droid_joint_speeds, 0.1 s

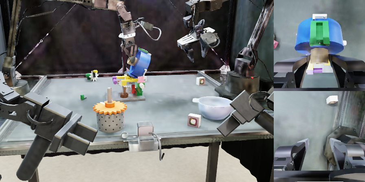R joints 5 -19 34 -14 92 -95, 37 -277 178, 28 -27 -92, 16 -93 32, 46. L joints 8 15 -7 -2 68 5, 66 -4 163, 2 -24 -97, -100 -5 -1, 36. Camera -1022 106 369, 95 -11 -30, -12 -99 0

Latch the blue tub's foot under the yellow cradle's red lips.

[0.00, 0.00, 0.00, 0.00, 0.00, 0.00, 0.25, 0.01, -0.10, 0.21, -0.05, -0.29, 0.03, 0.99]
